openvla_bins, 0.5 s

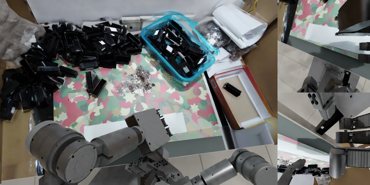R 57 293 613, -36 -27 89, 93 -11 35, 17, tips -60 -76 128, -63 -103 127, -35 -108 115, -6 -90 64. L -1 169 534, -51 69 51, 30 -41 86, 121, tips -61 50 146, -92 188 127, -69 212 123, -11 105 33. Camera 655, 13 -36 -92

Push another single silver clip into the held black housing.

128 128 128 128 128 128 33 128 128 128 128 128 128 128 128 128 128 128 128 101 55 164 135 133 102 245 128 128 128 128 129 128 128 129 128 128 128 129
